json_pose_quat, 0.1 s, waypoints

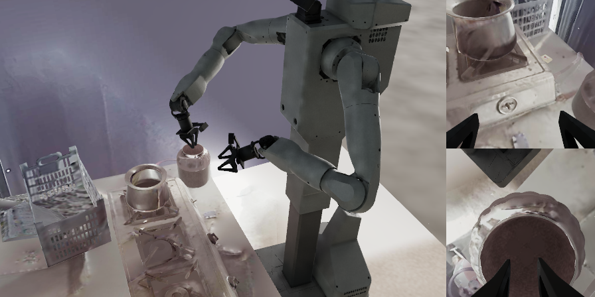R 475 -271 205, -24 22 -94, 70 71 -1, 25. L 434 15 292, 85 -31 -42, -34 -94 0, 74. Base. Head 0 54. Camera 891 1452 1393, -26 -78 -56, -95 31 0
{"right": {"position": [0.475, -0.271, 0.205], "rotation": [0.156, -0.375, -0.912, -0.057], "gripper": 0.025}, "left": {"position": [0.434, 0.015, 0.292], "rotation": [0.093, 0.829, -0.145, 0.531], "gripper": 0.074}, "base": [0.000, 0.000, 0.000], "head": [0.000, 0.941]}

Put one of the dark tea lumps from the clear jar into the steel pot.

{"right": {"position": [0.473, -0.269, 0.197], "rotation": [0.162, -0.346, -0.923, -0.050]}, "left": {"rotation": [0.093, 0.830, -0.147, 0.530]}}
